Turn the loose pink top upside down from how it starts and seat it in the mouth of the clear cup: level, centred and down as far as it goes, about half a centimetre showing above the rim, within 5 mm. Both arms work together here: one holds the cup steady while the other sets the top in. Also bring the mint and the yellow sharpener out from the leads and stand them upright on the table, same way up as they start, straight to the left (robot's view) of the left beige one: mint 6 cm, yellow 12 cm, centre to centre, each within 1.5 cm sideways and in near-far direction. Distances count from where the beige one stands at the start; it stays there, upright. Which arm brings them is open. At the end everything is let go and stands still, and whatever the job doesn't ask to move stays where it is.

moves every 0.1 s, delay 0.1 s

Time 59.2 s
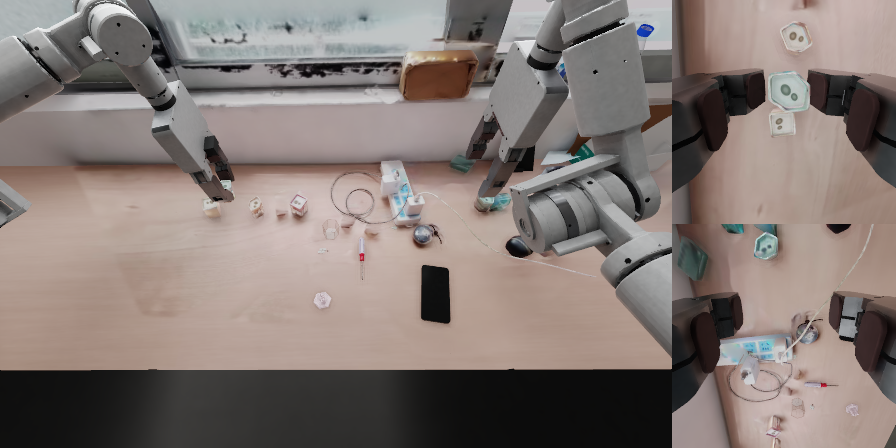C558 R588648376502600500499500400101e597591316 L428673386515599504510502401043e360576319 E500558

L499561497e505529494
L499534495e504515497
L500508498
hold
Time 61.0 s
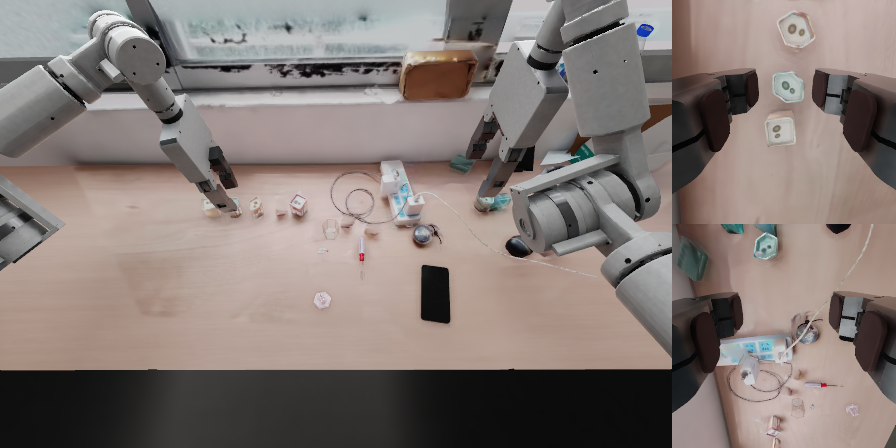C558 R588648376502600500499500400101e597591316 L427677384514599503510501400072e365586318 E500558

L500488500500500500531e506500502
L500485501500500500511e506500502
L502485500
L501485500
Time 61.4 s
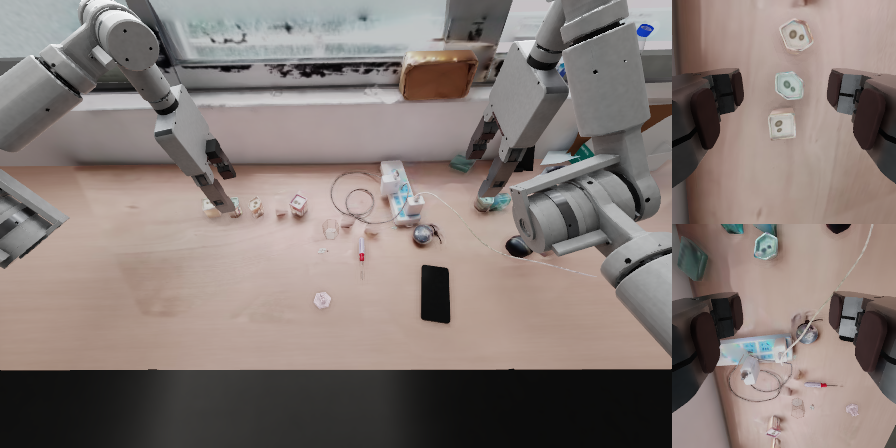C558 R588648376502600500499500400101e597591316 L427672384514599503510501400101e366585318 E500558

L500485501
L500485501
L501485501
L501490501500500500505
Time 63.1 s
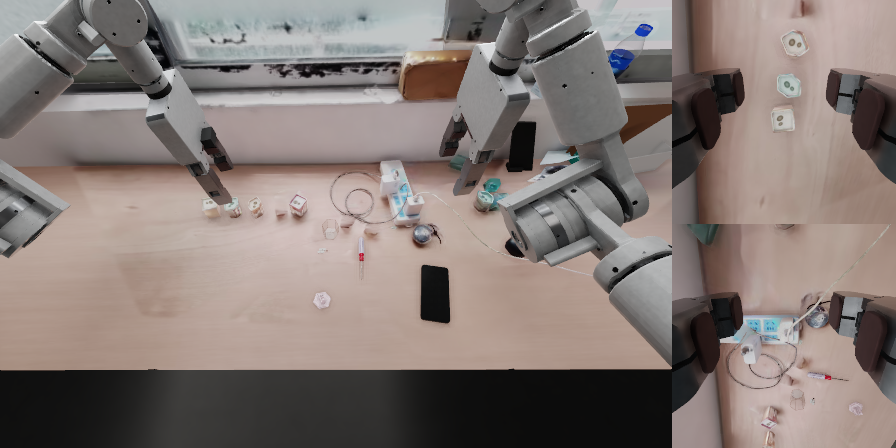C558 R564650379503600509513508401101e591592314 L427664385514599503510501400101e367582320 E500558

R399522472504482500500e475505492
R396529454502480501500e474506491
R400536435499480501500e473506490
R410540420496481500500e472505489
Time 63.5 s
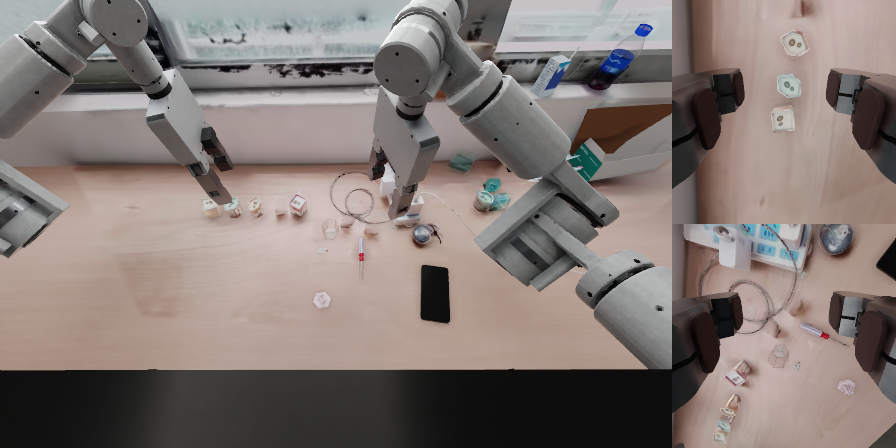C558 R520662362499599512539512409101e581594311 L427664385514599503510501400101e367582320 E500558

R426541412495483499500e473504489
R444540412494485498500e477504489
R462535421494488498500e481503491
R477526438495491498500e487503493
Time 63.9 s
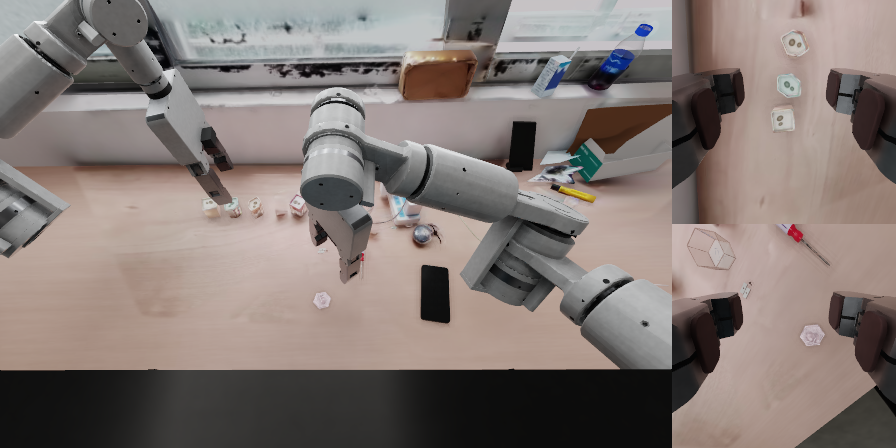C558 R494678327498600503558503418101e572596307 L427664385514599503510501400101e367582320 E500558

R489515462497494499500e492502495
R497506486e498501498
R500501497
hold
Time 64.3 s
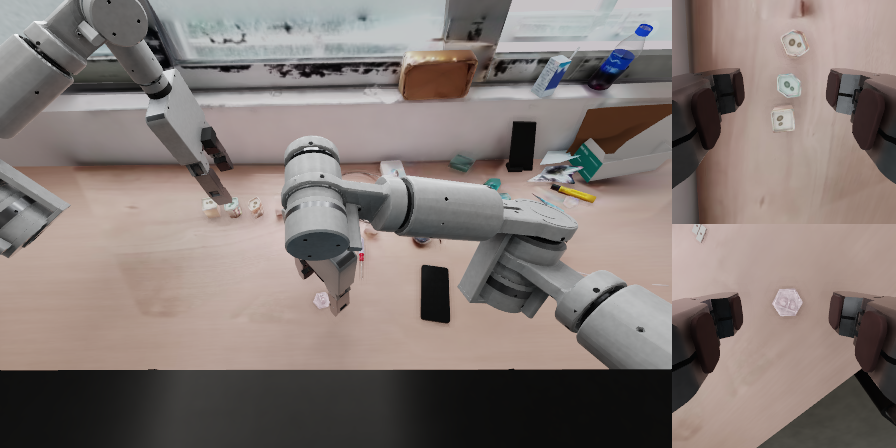C558 R491682317499600500562501422101e569596306 L427664385514599503510501400101e367582320 E500558

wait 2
R500506500500501500460
R500512499500501500460
R500514499500501500511
R500514499
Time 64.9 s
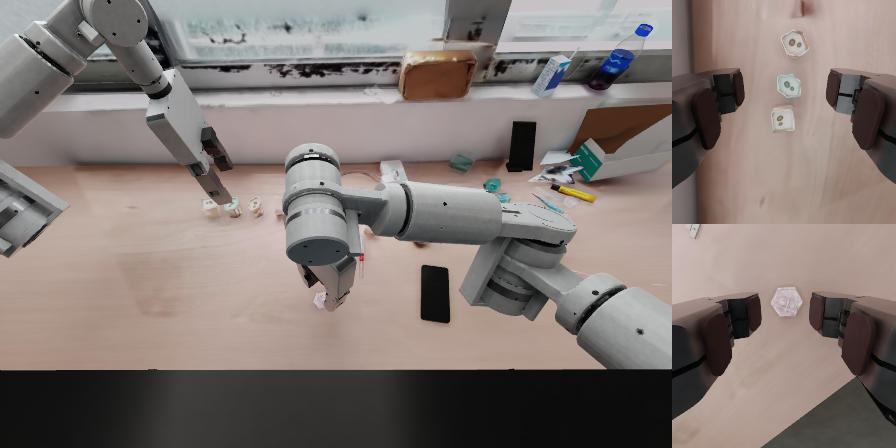C558 R491685316499600500562501421061e569598305 L427664385514599503510501400101e367582320 E500558

R500513498500501499500e498510493
R501512498500502499500e498510493
R500511498499501500493
R500510499499500500495
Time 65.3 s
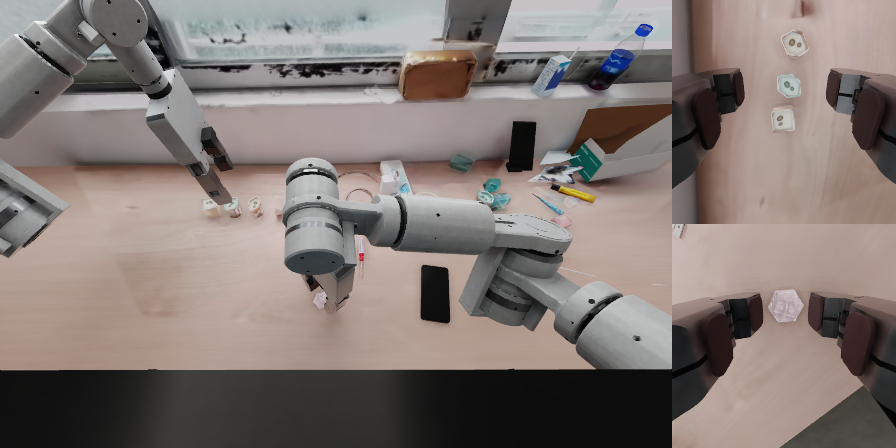C558 R491691316499600500560500420047e569601303 L427664385514599503510501400101e367582320 E500558

R500509500500500500508
R500507500
R501503500500500500472
R500500500500500500474
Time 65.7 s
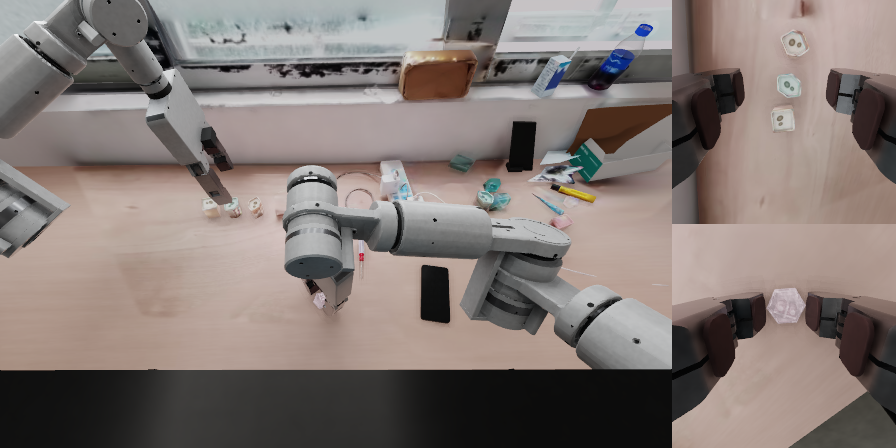C558 R491694316499600500559500420030e569603302 L427664385514599503510501400101e367582320 E500558

hold
hold
hold
hold
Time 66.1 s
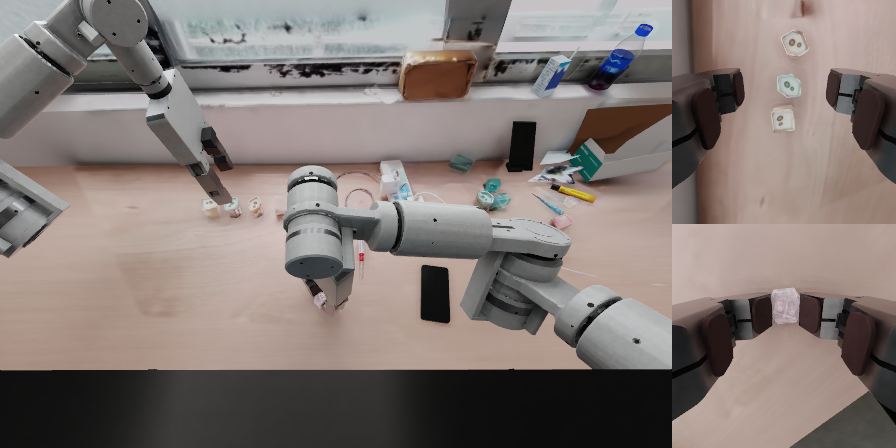C558 R491694316499600500559500420025e569603302 L427664385514599503510501400101e367582320 E500558

hold
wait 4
R500494500
R500488500
R500485500
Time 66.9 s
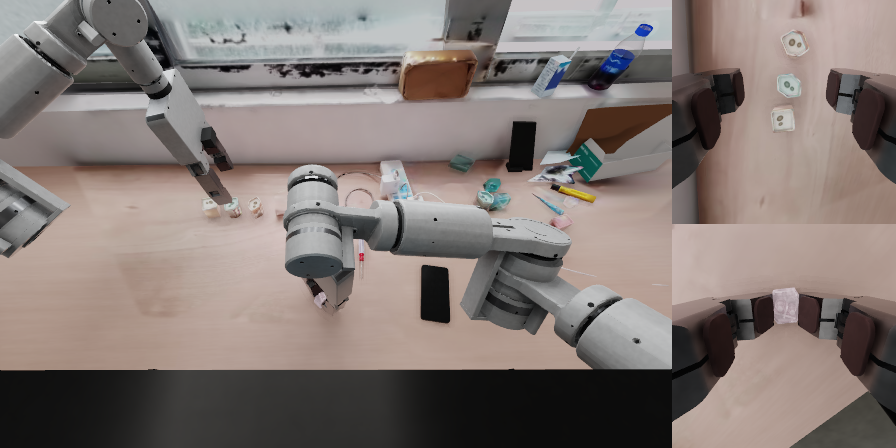C558 R491692316500600500559500420026e569602303 L427664385514599503510501400101e367582320 E500558

R500485500
R499485500
R499491500
R500497501
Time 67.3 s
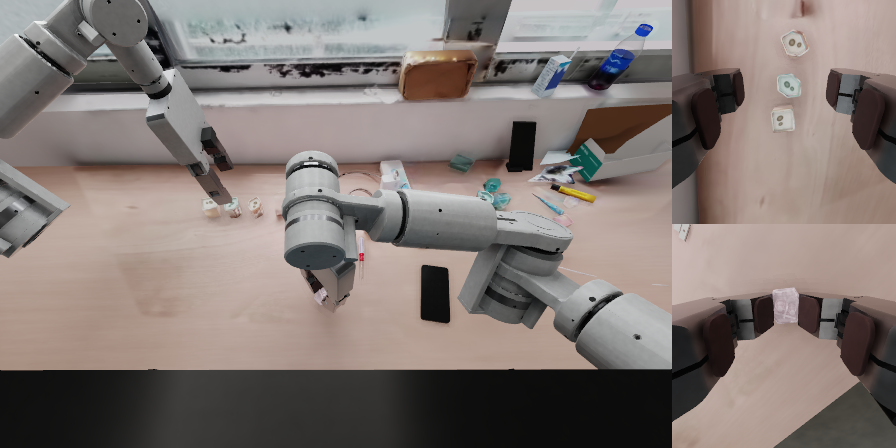C558 R491687316499600500560500420026e569600304 L427664385514599503510501400101e367582320 E500558

R500500500
hold
R501495503501500504500 L504497497499500496500
R501491505502499508500 L509495495499499493500
R503491506502500509500 L511494494499498492500
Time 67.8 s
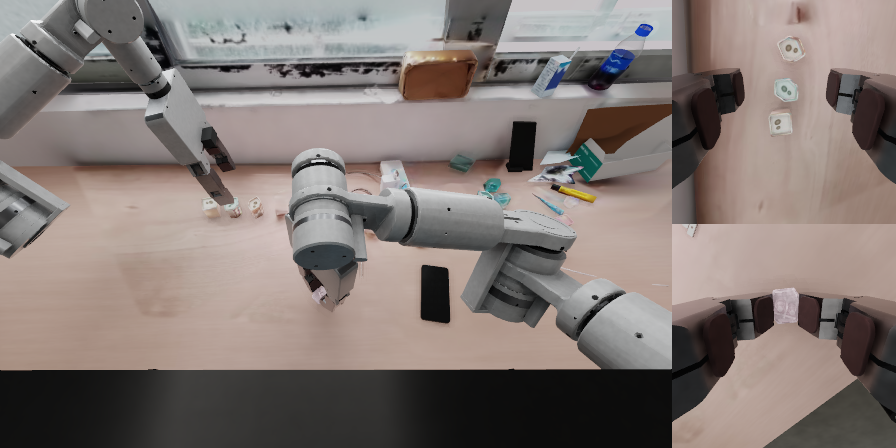C558 R491685317494600501560505420026e573602304 L430663384519598502510500400101e366583319 E500558

R503491506502500509500 L511495494498499492500
R503495504501500505500 L505497497499499495500
R503495503501500505500 L506496497499499495500
R501492505502500508500 L510495494499499493500
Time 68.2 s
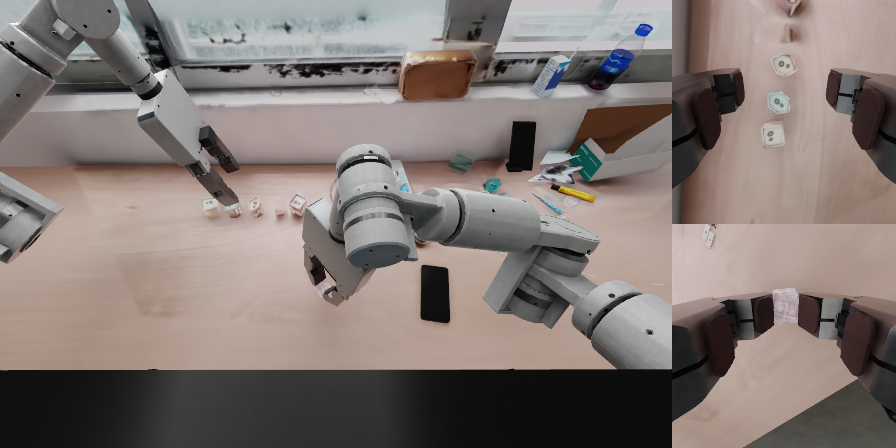C558 R491681319483599504559513421026e584606304 L434661381528596500511497401101e363585317 E500558

R503491506502500509500e526517492 L511495494499499492500
R503491506502499508500e524518490 L510495494498499492500
R501495502501500505500 L505497496499499495500
R502495503501500505500 L506497496499499495500e497509495
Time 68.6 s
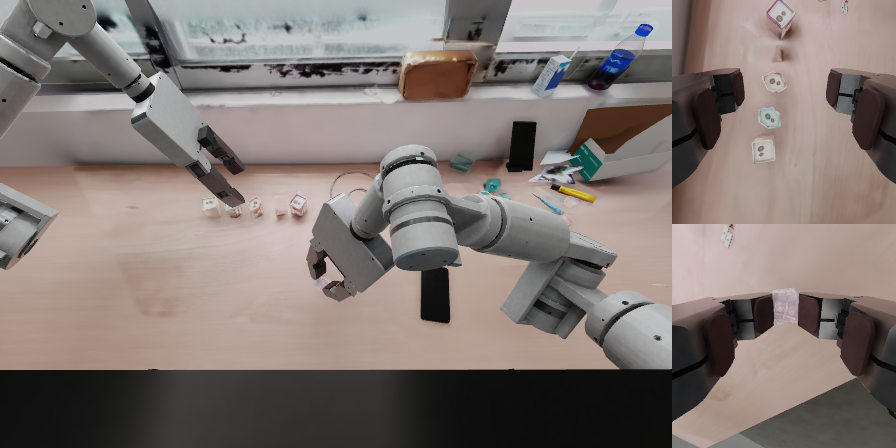C558 R493678321473596507558522421026e593612302 L438659379538593499512494401101e360588314 E500558

R502492505502499508500 L510496495499499493500
R503491506502500509500 L512494494499499491500
R503492506502500509500e523518483 L511494493498499491500
R502496503501500505500e510515486 L505497496499499495500
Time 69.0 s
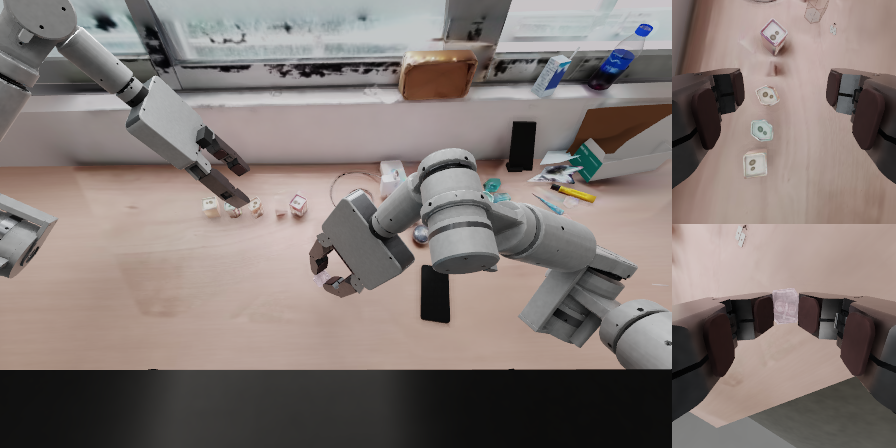C558 R493674324461592510556532423026e602616298 L442657376548587497512490401101e358592312 E500558

R502496501500500505500 L506497497499499496500
R502492505502500508500 L510496495499499493500
R503491507502500509500 L511495494498499492500
R503491505502500509500e518518477 L510495493498498492500
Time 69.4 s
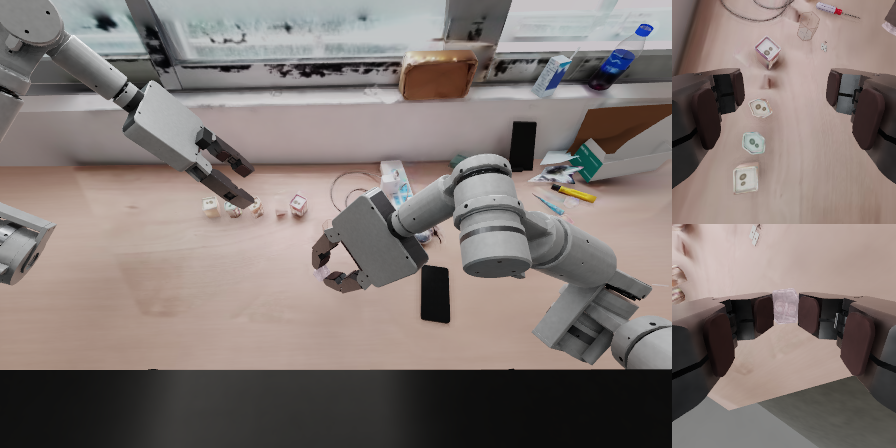C558 R493672326452587512552539424026e608623291 L446656375556583496512487402101e356595309 E500558

R503495504501500505500e505515482 L506497497499499495500
R502495501500500505500 L506497496499499495500
R501491504502500508500 L510495494499499493500
R500491502501500509500e452542438 L511495493498499492500
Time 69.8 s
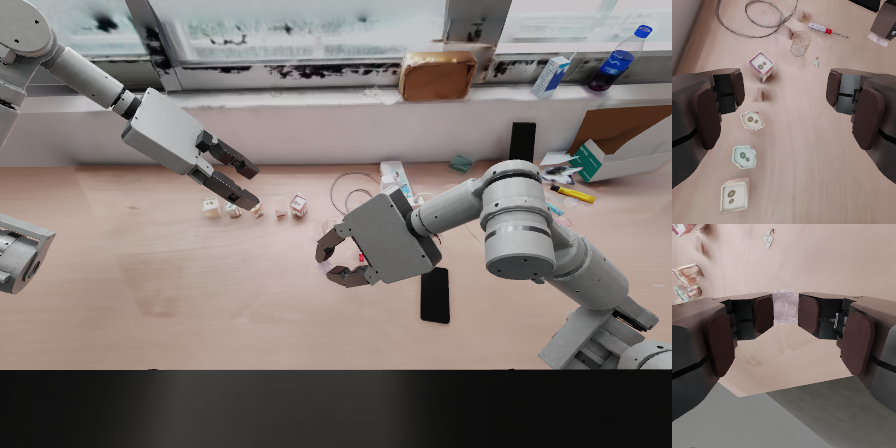C558 R496670330445583513551545427026e611630285 L449655373562578497514485402101e357599305 E500558

R497491499499500510500 L511495494498499492500
R498494501500501506500 L506497497499499495500
R501495503501501506500e462513468 L506497496499499495500
R497490502501499509500 L509495494499499493500
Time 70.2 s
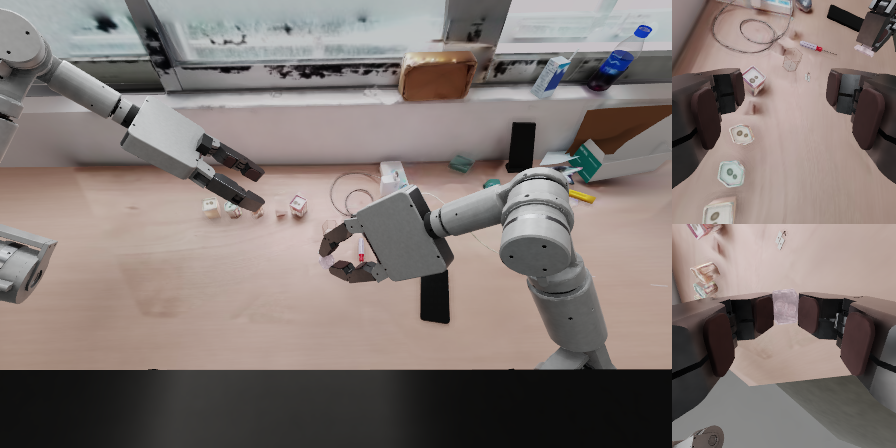C558 R496666331436575515545553429026e595641264 L453653371571571496514481403101e356603302 E500558

R500490503501500510500 L510495493499499492500
R502491506502500509500e462505473 L511495494498499492500
R497493500499501506500 L506497496499499495500
R500493503500501506500 L506497496499499495500
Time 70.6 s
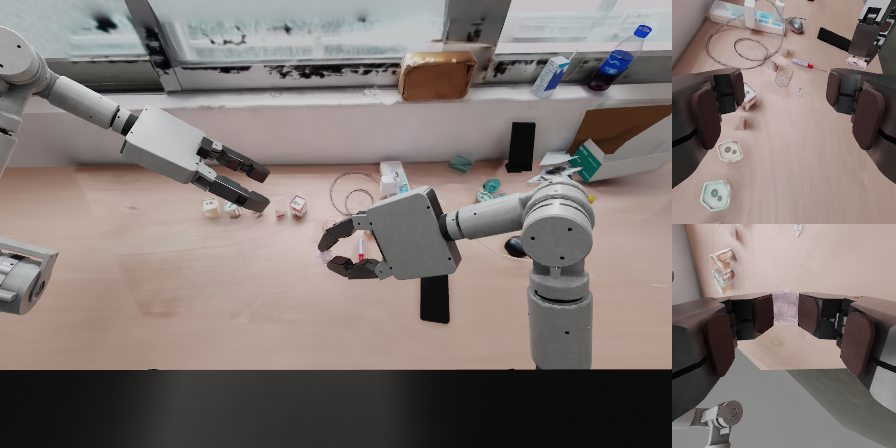C558 R497663333427567516539559430026e585643253 L457651369577563496513478403101e355608298 E500558

R501492505502500508500 L510496495498499493500
R503492506502500509500e513507492 L511495494498499492500
R503491506502500509500e521507494 L511495493498499491500
R503496504501500504500 L506497496499499495500
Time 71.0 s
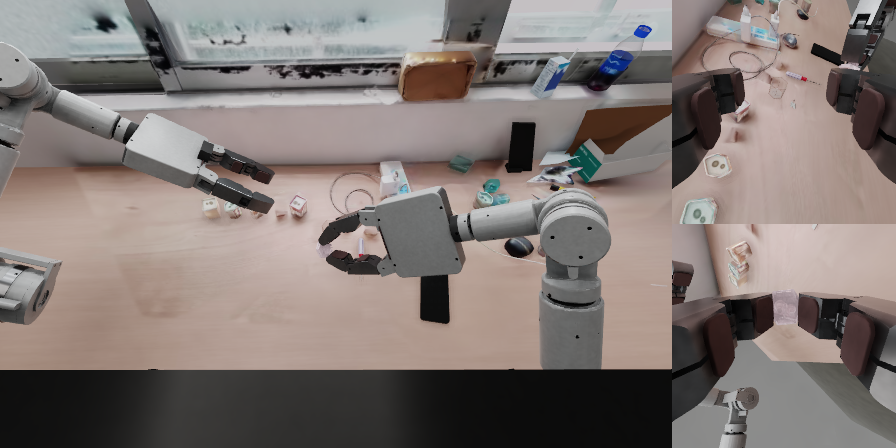C558 R496658335419556518531566432026e588645250 L461649367584554496512475404101e355612294 E500558

R503497503501500504500 L507498496499499495500
R502492505502499508500e524506496 L510495494499499493500
R502491505501500509500e529506495 L511495493498499492500
R506495506502500508500 L511495494498499492500
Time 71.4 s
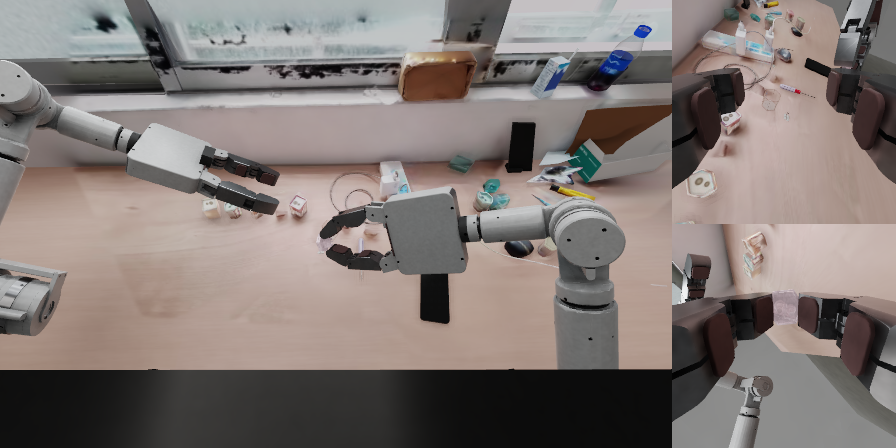C558 R497656337415549518526570433026e594646248 L464647365588547497511473404101e356616291 E500558

R503496503501500505500 L507498496499499495500
R503496504500500505500e512503498 L507497496499499495500
R501492505502499507500e515503497 L510495494498499493500
R504493506502500508500 L511495493498499492500
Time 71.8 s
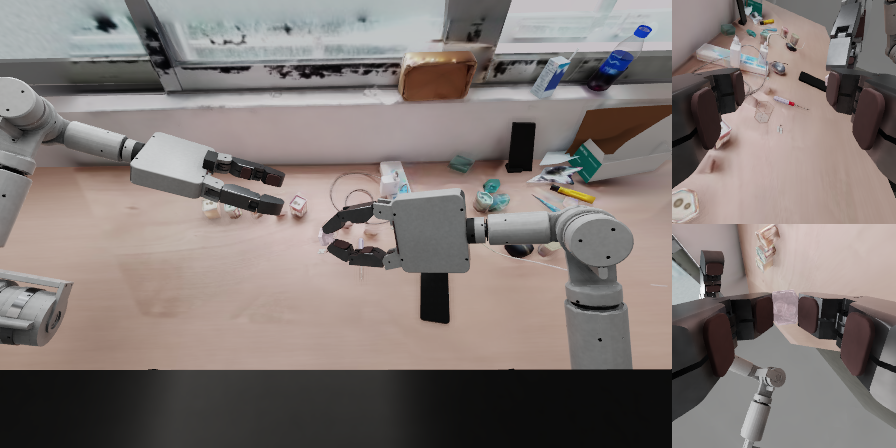C558 R498653339410539519519574436026e601647245 L468645363593537497509470405101e358620287 E500558

R503492506502500509500 L511495494498499491500
R502496504500500505500 L507497496499499495500
R502496504500500505500e508503499 L507497496499499495500
R501491505502500508500e509503498 L510495494499499493500
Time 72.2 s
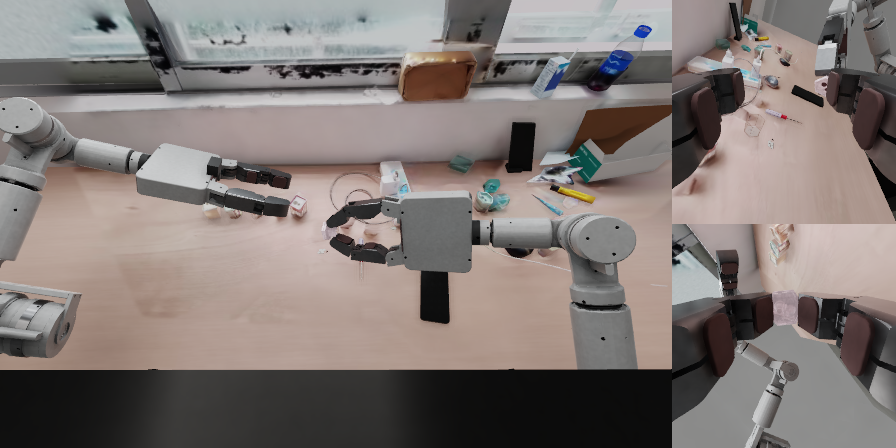C558 R498650341406530519512577437026e603647243 L472644361596529498507468406101e360624284 E500558

R503493506502500508500 L512496493498499492500
R502492506502500509500 L512495494498499492500
R502495504501500505500 L507497497499499495500
R502495504500500505500e504502503 L506497496499499495500
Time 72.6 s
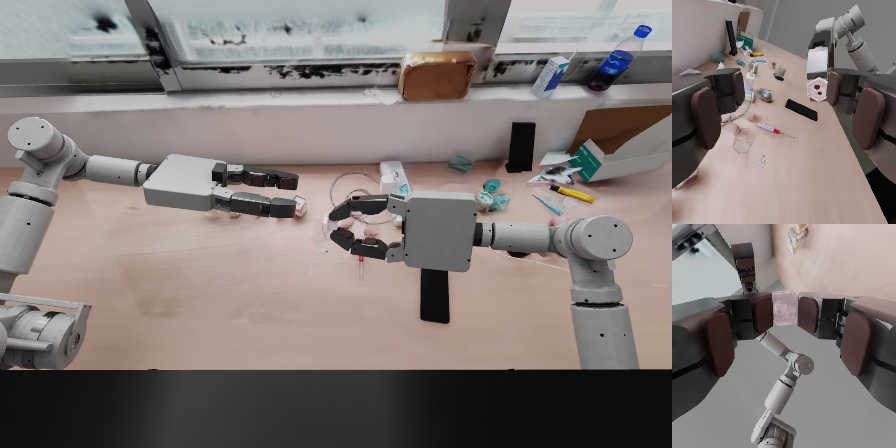C558 R500647343404518520503580440026e605647242 L476642358598518499505465406101e364629279 E500558

R501492505501499508500 L509495494498499493500
R502493507502499509500 L512495493498499491500
R502491507502500508500 L511495494498499492500
R502494504501500505500 L507497496499499495500
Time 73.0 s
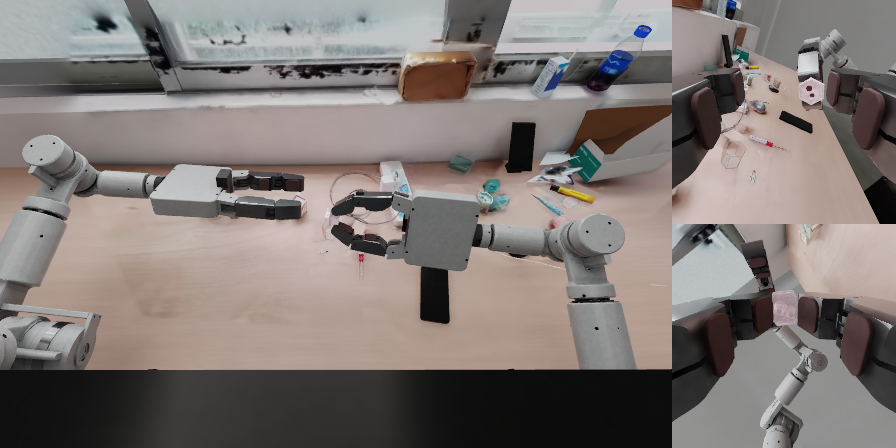C558 R500644345402506519494581442026e605647243 L480640356600507500503463407101e368632276 E500558

R501495503501500505500 L506497496499499495500
R501494504501500506500 L508496496499499494500
R501493505501500506500e504502505 L509497496499500494500
R501493505501500506500e505502505 L508497496499500495500
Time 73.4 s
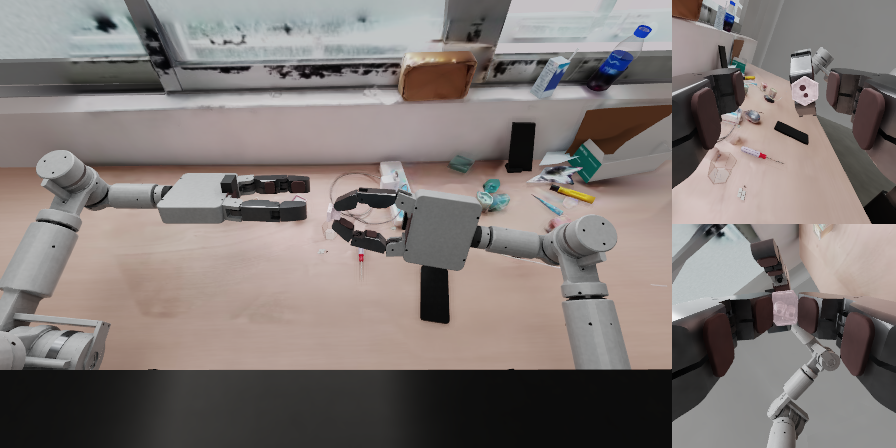C558 R500641346402499519488581443026e604647244 L483639355600500501501462407101e371635273 E500558

R501496503501499505500 L506496496498499496500e504507494
R501496503501500504500 L506496496499499496500e503507493
R501496503500500503500 L505498497499500496500
R501497502500500503500 L504498498499500497500
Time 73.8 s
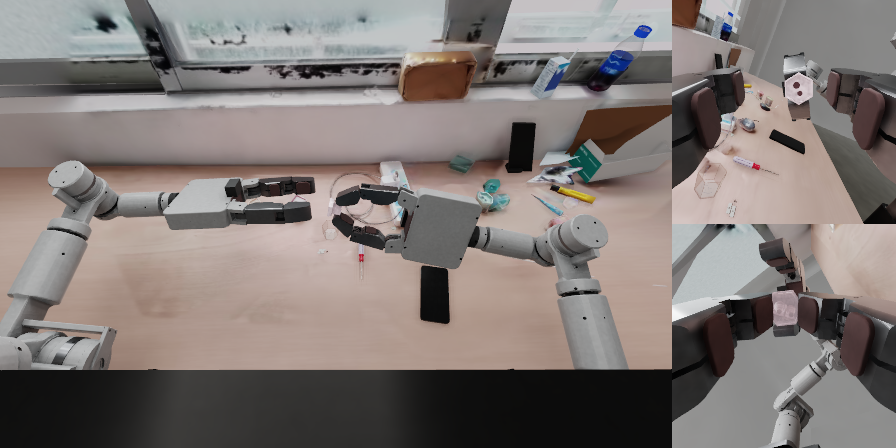C558 R501639348402491518482581444026e605647246 L486637353600493502499460408101e374637271 E500558

R501496503501500504500 L504498498499499497500
R500497503501500503500 L504498498500499497500
R500497502501500503500e504502504 L504498498500500497500
R500497501e505502504 L503498498
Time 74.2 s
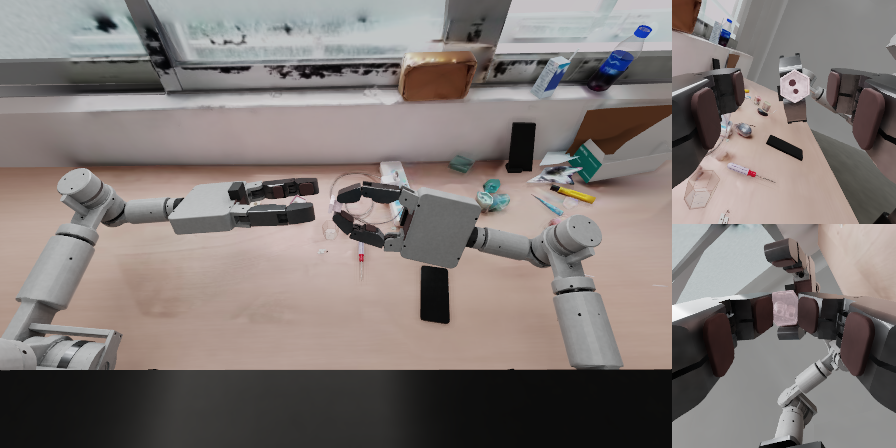C558 R501637349403485518478581446026e604647248 L488637352599489503498460408101e376638270 E500558

R501499502500499502500 L503498498499500498500
R501497502 L503498498
R500497502500500502500 L503498499499499498500
R500498501 L502499499
